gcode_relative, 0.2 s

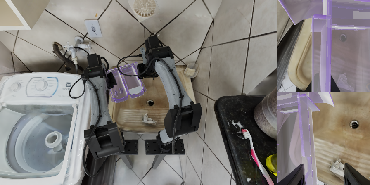R 302 -12 -85, 34 31 -89, 28 -93 -22, 48. L 270 167 -124, 46 -5 -89, 34 -91 23, 9. Camera -186 -6 511, 54 2 -84, 0 -100 -3

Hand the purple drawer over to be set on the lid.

T1 G91 G1 X-11.5 Y-38.0 Z31.0 A3.0 B-4.1 C-7.0 S48.1
T2 G91 G1 X-13.1 Y15.1 Z48.3 A1.8 B-5.0 C1.1 S0.0
